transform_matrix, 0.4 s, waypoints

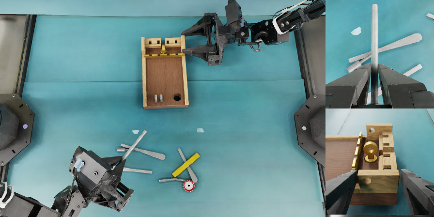R 258 -64 51, -5 99 -14, 100 5 -1, 45. L -91 106 73, 59 -45 -67, -58 -81 5, 7. Camera -134 -1 685, 28 1 -96, 1 -100 0
right matrix: 0.003 0.999 -0.048 0.258 0.137 0.047 0.989 -0.064 0.991 -0.009 -0.137 0.051; gripper: 0.045
left matrix: 0.566 -0.579 0.587 -0.091 -0.361 -0.814 -0.454 0.106 0.741 0.045 -0.670 0.073; gripper: 0.007

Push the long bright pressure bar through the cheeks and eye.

right matrix: 0.003 0.999 -0.047 0.258 0.138 0.047 0.989 -0.064 0.990 -0.010 -0.138 0.051; gripper: 0.000
left matrix: 0.498 -0.756 0.424 -0.025 -0.539 -0.653 -0.531 0.124 0.679 0.036 -0.733 0.085; gripper: 0.000
